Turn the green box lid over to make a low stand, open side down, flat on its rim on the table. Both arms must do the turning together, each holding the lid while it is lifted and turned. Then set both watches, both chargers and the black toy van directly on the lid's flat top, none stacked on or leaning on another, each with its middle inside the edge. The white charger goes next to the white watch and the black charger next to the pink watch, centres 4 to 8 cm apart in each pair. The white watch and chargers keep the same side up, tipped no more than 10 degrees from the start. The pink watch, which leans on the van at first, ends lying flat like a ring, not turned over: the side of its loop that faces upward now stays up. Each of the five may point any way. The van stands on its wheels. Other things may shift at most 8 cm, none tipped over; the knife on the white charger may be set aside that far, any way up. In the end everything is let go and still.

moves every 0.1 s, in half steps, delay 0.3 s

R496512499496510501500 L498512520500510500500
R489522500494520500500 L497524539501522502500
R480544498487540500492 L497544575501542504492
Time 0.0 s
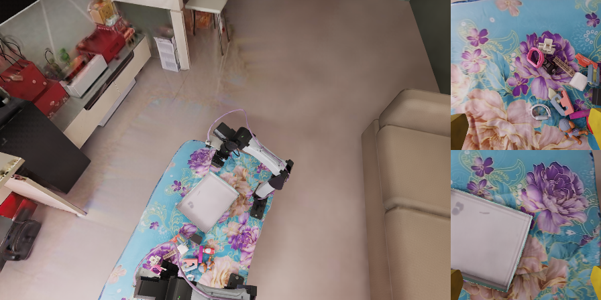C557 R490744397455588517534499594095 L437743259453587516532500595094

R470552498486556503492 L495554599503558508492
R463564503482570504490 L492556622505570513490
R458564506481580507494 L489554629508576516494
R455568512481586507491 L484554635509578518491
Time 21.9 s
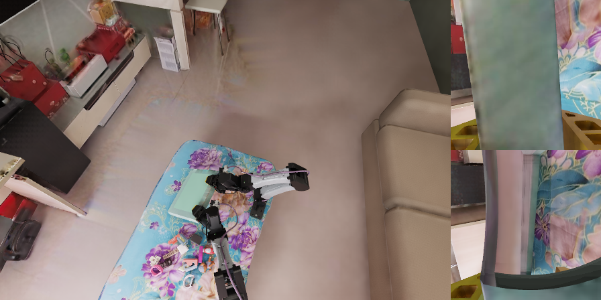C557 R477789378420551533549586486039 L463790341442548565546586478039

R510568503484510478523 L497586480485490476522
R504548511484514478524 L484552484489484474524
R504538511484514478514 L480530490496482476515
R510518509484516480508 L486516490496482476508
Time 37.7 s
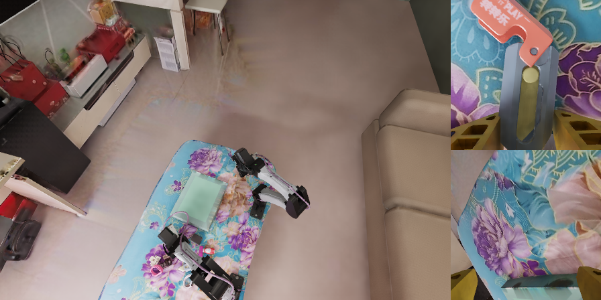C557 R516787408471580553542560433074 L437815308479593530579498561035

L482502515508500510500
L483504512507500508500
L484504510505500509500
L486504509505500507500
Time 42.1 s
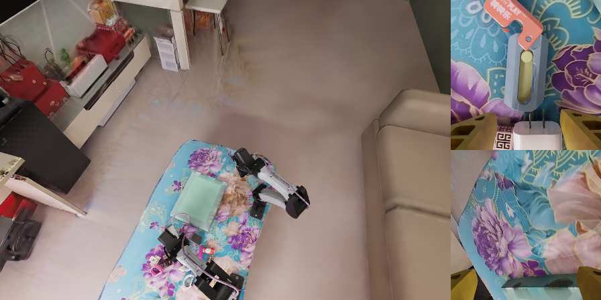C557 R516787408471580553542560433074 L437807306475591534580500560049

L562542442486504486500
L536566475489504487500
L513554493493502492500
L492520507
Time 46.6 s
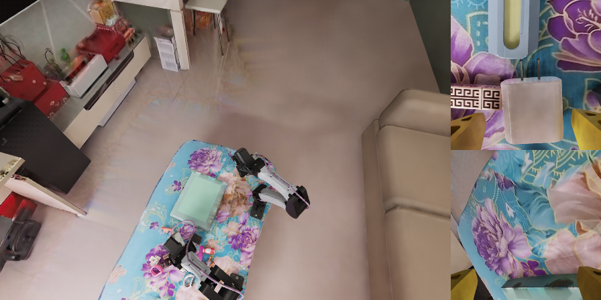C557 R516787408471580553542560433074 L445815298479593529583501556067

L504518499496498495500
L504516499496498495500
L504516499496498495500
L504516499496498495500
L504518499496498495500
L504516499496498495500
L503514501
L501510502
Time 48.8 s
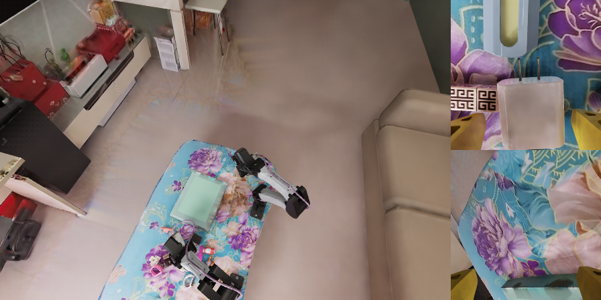C557 R516787408471580553542560433074 L445816298481594528583500556067

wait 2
L499500503500500500495
L499500503501500502495
L499498503501500502491
L499498503501500502491
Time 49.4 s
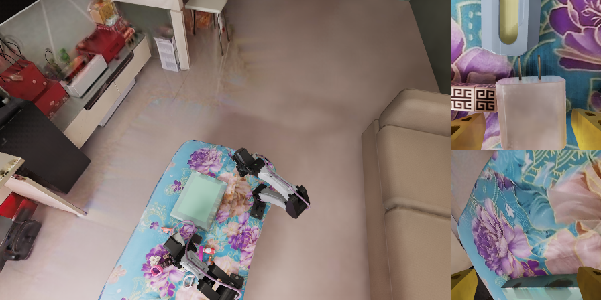C557 R516787408471580553542560433074 L445817298481594528583500556065

L500498500500500500491
L500498500500500500491
L500498500500500500491
L500498500500500500491
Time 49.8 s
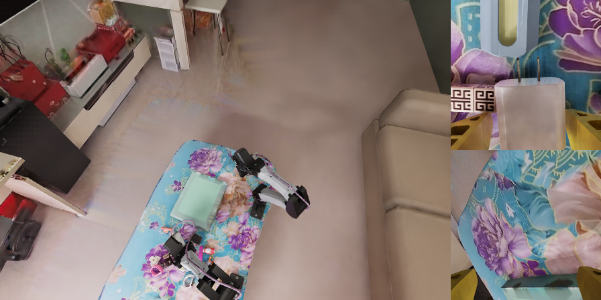C557 R516787408471580553542560433074 L445817298481594528583500556054

L500500500500500500491
L500498500500500500491
L500498500500500500495
L500498500500500500495
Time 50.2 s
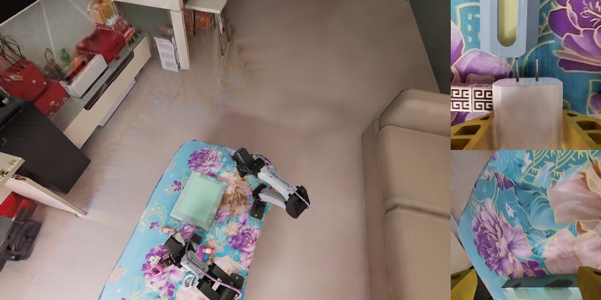C557 R516787408471580553542560433074 L445817298481594528583500556043

L500476500500500500495
L500454500500500500506
L499412504
L496372512503502503500
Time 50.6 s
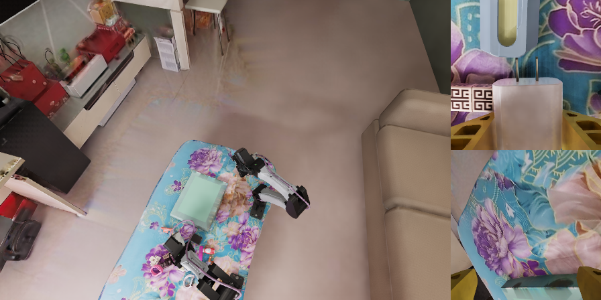C557 R516787408471580553542560433074 L445817298481594528583500556043

L502364552504504505500
L512382583503506501500
L526428591499504496500
L526464578495500493500
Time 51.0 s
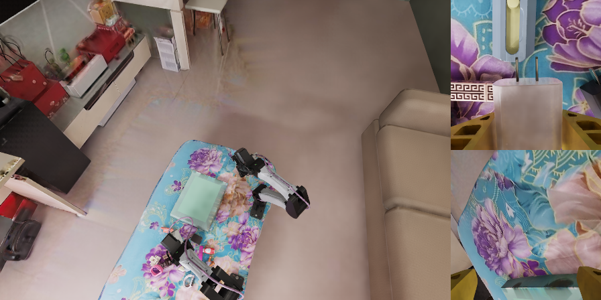C557 R516787408471580553542560433074 L444806300481594528583501556043

L521486565493496492500
L511490543494494494500
L504484554
L503482563498496501500
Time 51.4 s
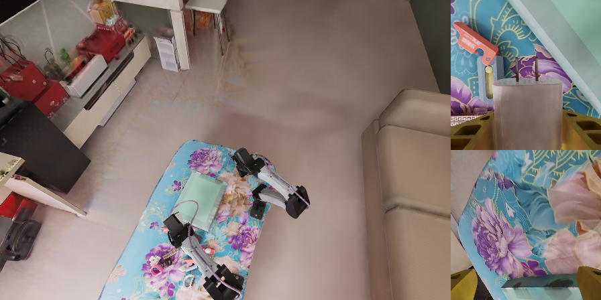C557 R516787408471580553542560433074 L447793318482594530586500551043

L503484582
L504488564
L502492561500498500500
L502494561
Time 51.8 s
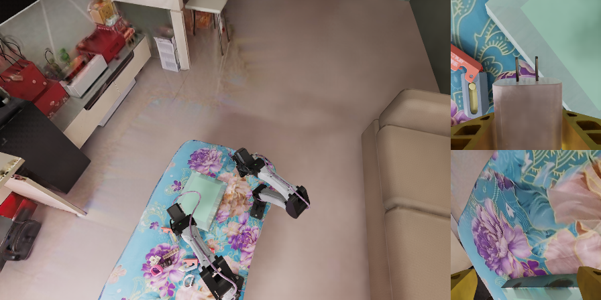C557 R516787408471580553542560433074 L448792327483594529586500551043

L502494578
L504496564
L506508559500500500500
L502516559
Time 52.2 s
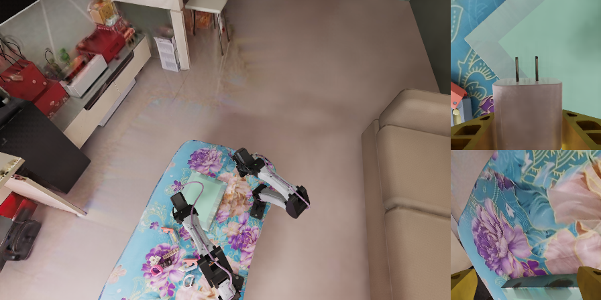C557 R516787408471580553542560433074 L450792341483594529586500550043

L500522566
L501516551
L500524525
L494526508
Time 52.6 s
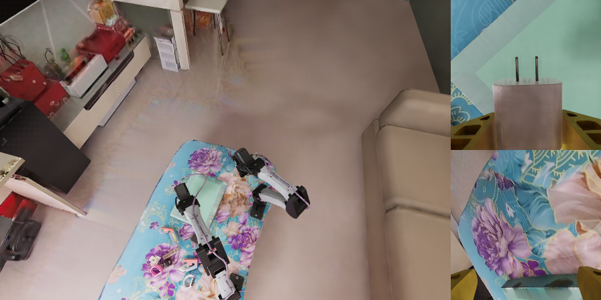C557 R516787408471580553542560433074 L451794350484594529587499549043

L489530506
L490538501
L490534501
L491530503
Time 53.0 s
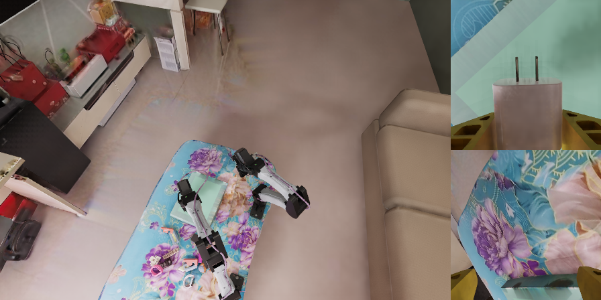C557 R516787408471580553542560433074 L452798355484594529587499549043

L491526503
L490524501
L492524501
L492524501
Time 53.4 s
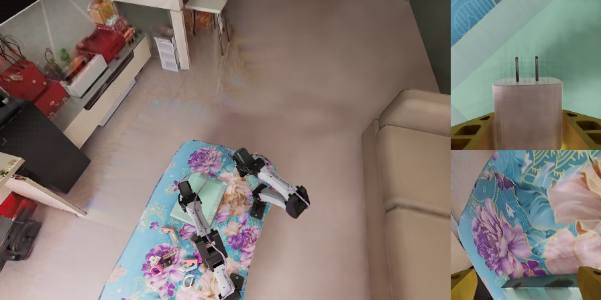C557 R516787408471580553542560433074 L452802355484594529587499550043

L491524499
L493522498
L493518498
L493514498
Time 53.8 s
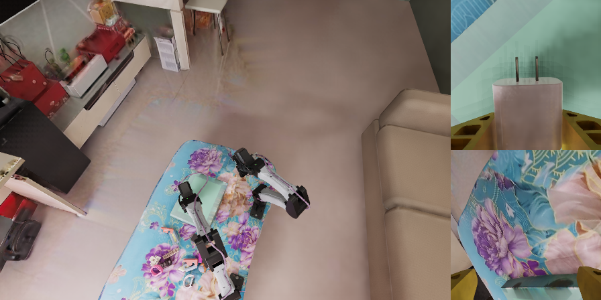C557 R516787408471580553542560433074 L452804355484594530587499550043

L493512498
L493512498
L495510498
L495508498
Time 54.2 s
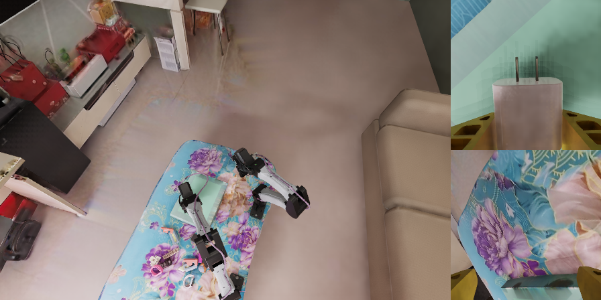C557 R516787408471580553542560433074 L452806355484594530587499550043

L495506498
L495506498
L495506498
L497506497
L497506497
L497506499
L497506499
L497504499
L497504497
L497504499
L497504499
L497504499
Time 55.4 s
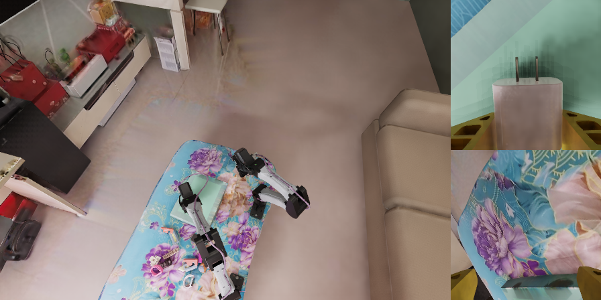C557 R516787408471580553542560433074 L452807355484594529587500550043

L497504497
L497504499
L497504499
L499504498
hold
hold
L497502499498500501517
L497502499498500501517
L497502499498502501511
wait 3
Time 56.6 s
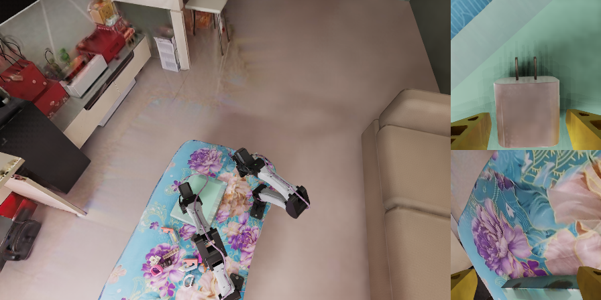C557 R516787408471580553542560433074 L452807355483594529587500550058

L503490497
L504478492
L509448484500494500500
L512416474500488500500
L521386452503472501500
L527356433508456504500
L540376399508450506500
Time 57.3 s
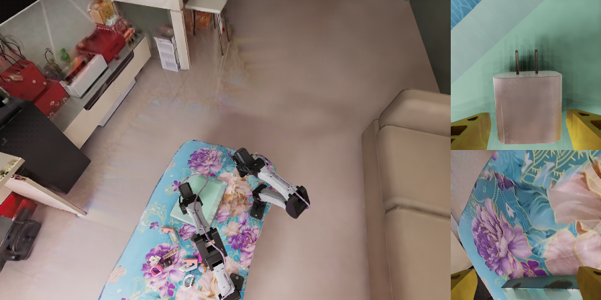C557 R516787408471580553542560433074 L453807353484596525586501551059

L551418367506448504500
L555472345498448501500
L550498347498446501500
L542508356501446502506
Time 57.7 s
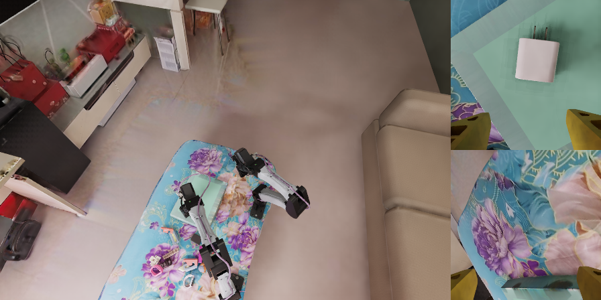C557 R516787408471580553542560433074 L456792344478594526576500565059

L538510361506446504505
L516526407508458506500
L495544449509468507500
L481544488509480507500
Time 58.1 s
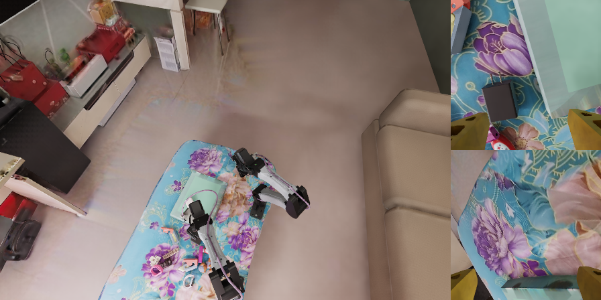C557 R516787408471580553542560433074 L466794318474596515558503582063

L478536504508488506500
L479514507506492506500
L485502505506494504500
L489498500504496505500
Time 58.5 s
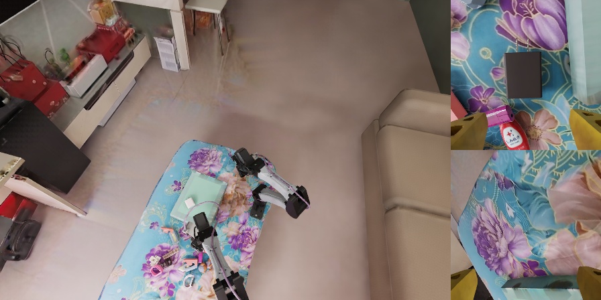C557 R516787408471580553542560433074 L468801309472595512546503589064

L494498494
L495498491
L497498491
L497496491
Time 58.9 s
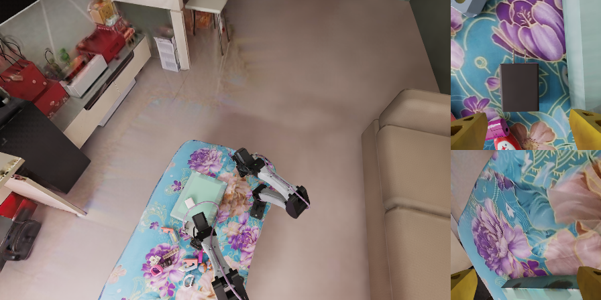C557 R516787408471580553542560433074 L466803311470594514545501589064

L497496491
L497498491
L497496491
L497496491
L497496491
L497498491
L497496491
L497498491
L497498491
L497498491
L497498491
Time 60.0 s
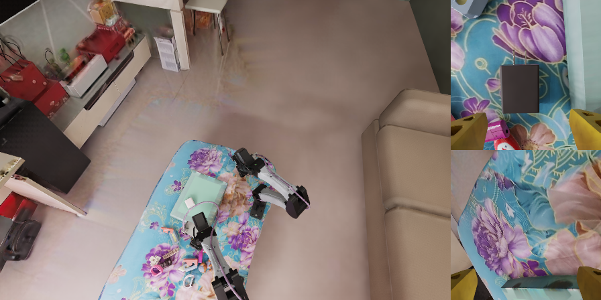C557 R516787408471580553542560433074 L466803311470594514545501589064

L497496492
L498496494
L499494496
L499494496
L499494498
L501494497
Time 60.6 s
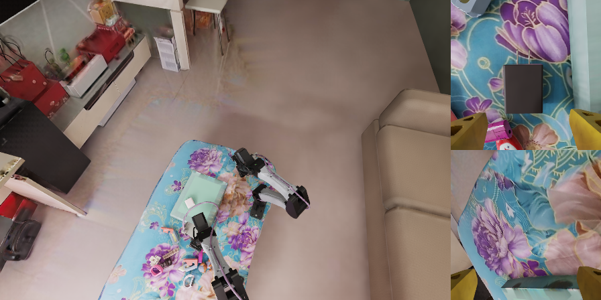C557 R516787408471580553542560433074 L466803310469594513544502590064

L499494498
L495510504505506502500
L489524510508512504500
L485538512507512502500
L484536516505510502500
L488532521504508501500
L493530517504508499500
L496526512503506497500
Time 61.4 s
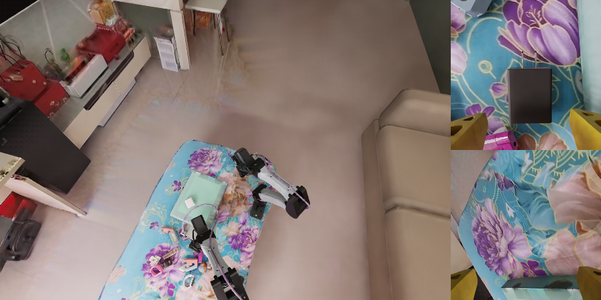C557 R516787408471580553542560433074 L464808309468594515545501589064

L497522510501506497500
L501520508501506497500
L502520506501506496500
L501522504499504496500
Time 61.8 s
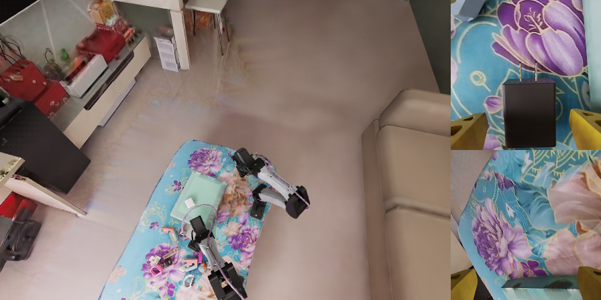C557 R516787408471580553542560433074 L462812310468593515546501589064

L501520504499504496500
L503516503499504496500
L503512503499504496500
L503508503501504496500
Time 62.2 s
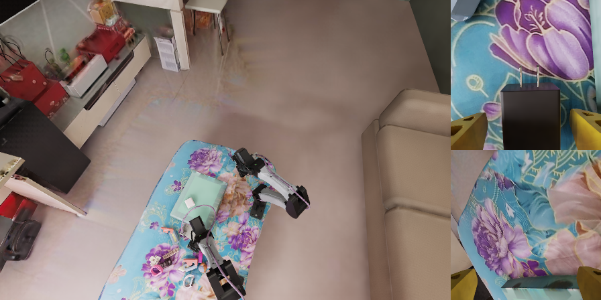C557 R516787408471580553542560433074 L462815310468594515546501589064

L503508503501504496500
L506506504501506497500
L506506504499506496500
L508506504499506496500
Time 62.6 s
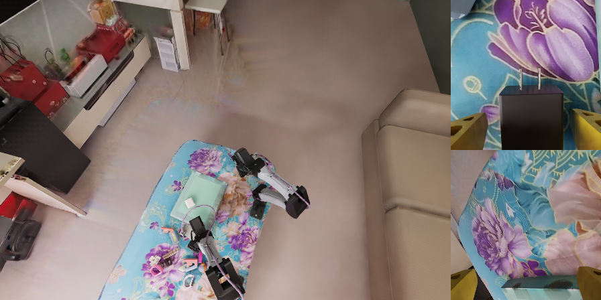C557 R516787408471580553542560433074 L461816310468594515546502589064

L508504504499506496500
L508504504499506496500
L506504504499506496500
L506504504499506496500
L506504504499506496500
L506504504501504496500
L506504504
L506502504
L505502502
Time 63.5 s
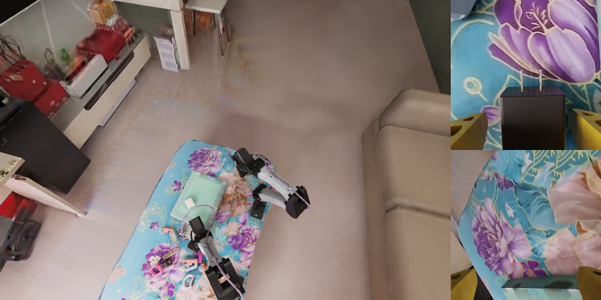C557 R516787408471580553542560433074 L461816310468594515546502589064

L505502502
L503502503
L505502502
L503502503
L503502503
L503502503
L503502503
L503502503
L503502503
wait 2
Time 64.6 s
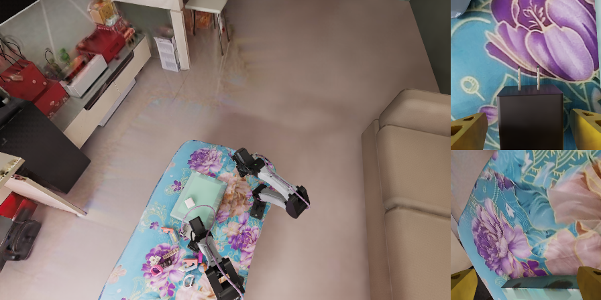C557 R516787408471580553542560433074 L462816310469594515547501588064

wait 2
L501498502500502500495
L500498500501502502495
L500498500501500502491
L500498500501500502491
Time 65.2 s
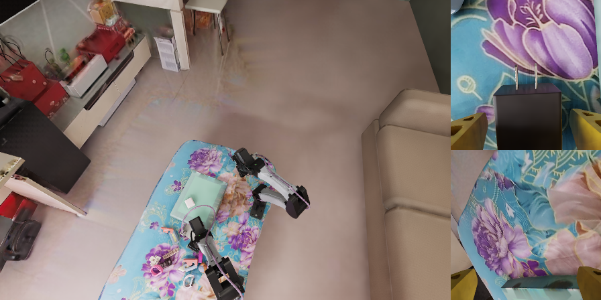C557 R516787408471580553542560433074 L462817311470594515548501588062

L500498500501500502491
L500498500500500500491
L500498500500500500491
L500498500501500502491
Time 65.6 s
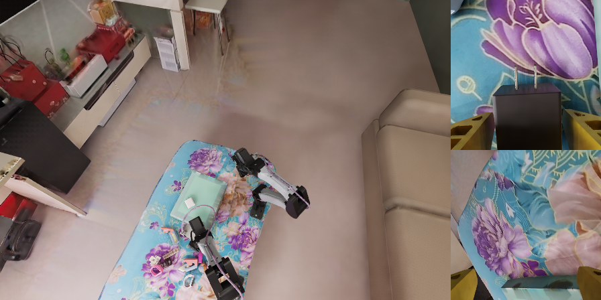C557 R516787408471580553542560433074 L462817311470594515548501588050

L500498500501500502491
L500498500500500500491
L498498501501500502495
L500498500501500502495
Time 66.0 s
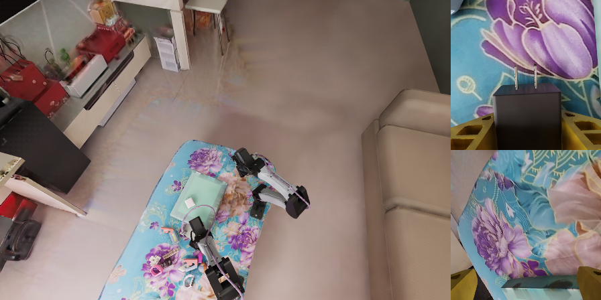C557 R516787408471580553542560433074 L462817311470594515548501588040

L500478500501500502495
L500458500501500502506
L499420503501508502500
L498384507503516501500
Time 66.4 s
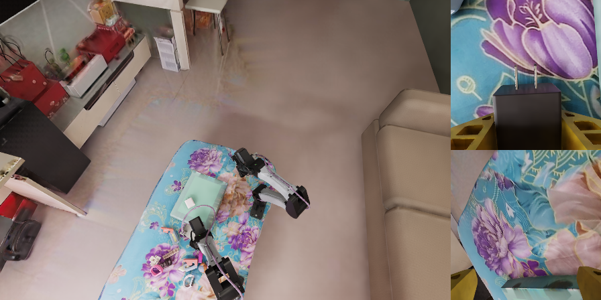C557 R516787408471580553542560433074 L462817311470594515548501588040

L508370540505526502500
L521380560503532503500
L537420570498532501500
L548454570495530498500
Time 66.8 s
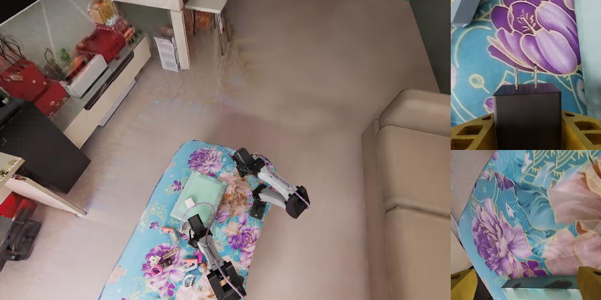C557 R516787408471580553542560433074 L462807312471594516551501586040

L544480565492524494500
L539486567492522496500
L536478576497522499500
L535474581500522500500
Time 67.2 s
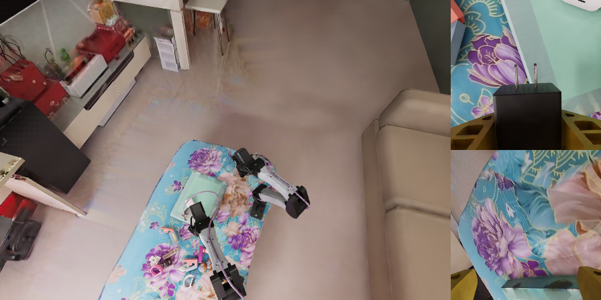C557 R516787408471580553542560433074 L465794325473593523564500577040

L536478583501522502500
L537484580500522500500
L536490578500520500500
L537494580500520500500
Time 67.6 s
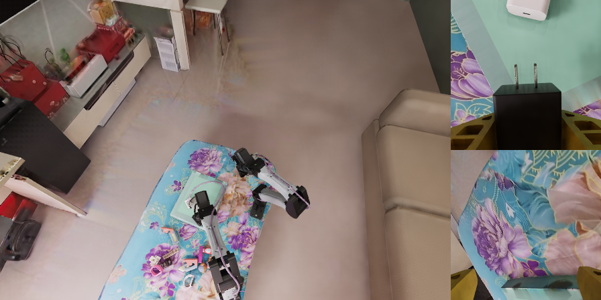C557 R516787408471580553542560433074 L470792339477594524573501568040

L538494582500520500500
L538494582500520500500
L538508578500522500500
L535520570500522500500
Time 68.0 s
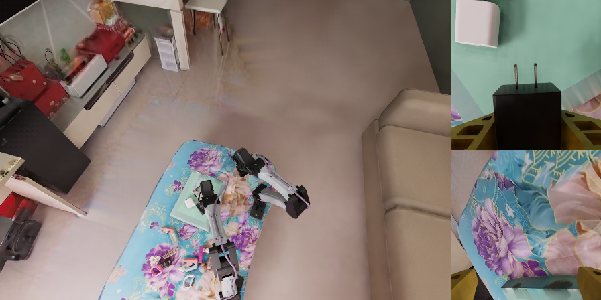C557 R516787408471580553542560433074 L474792350479594526579501562040

L531526557500520500500
L523534536500512500500
L516532522503508501500
L510526516504504501500
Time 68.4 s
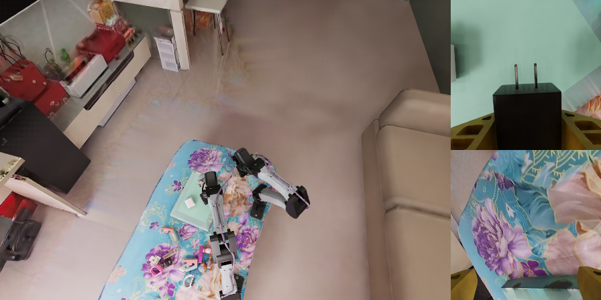C557 R516787408471580553542560433074 L479795363482594527585501553040

L508528512
L510524509
L510524509
L509524507
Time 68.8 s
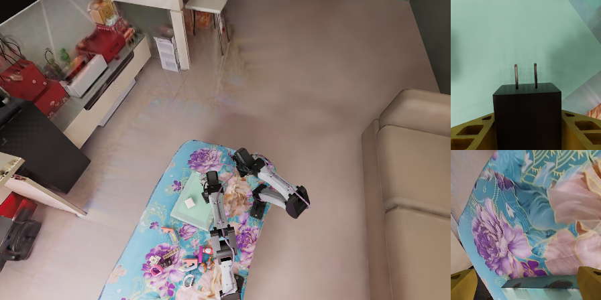C557 R516787408471580553542560433074 L480800365483595527586501550040

L509522507
L509522507
L509522507
L509522507
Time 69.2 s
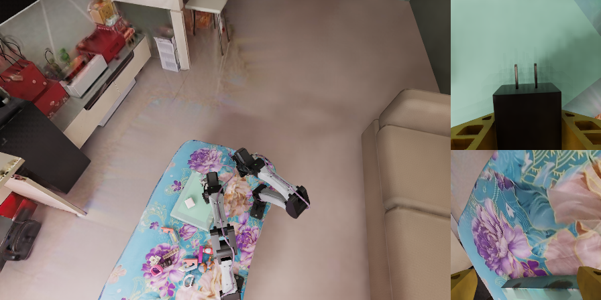C557 R516787408471580553542560433074 L480803365483595528586501550040

L508520506
L510514505
L510510505
L510508505
